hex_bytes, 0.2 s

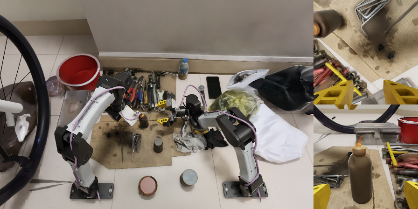R 1 874 461, -100 8 -3, -4 -4 100, 80. L -176 796 408, -3 100 0, -61 -2 -80, 33. Camera 994, -1 86 51, 100 1 0

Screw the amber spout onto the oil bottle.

7FF7FE8008047F680526975D9397BA7F9805735A5B
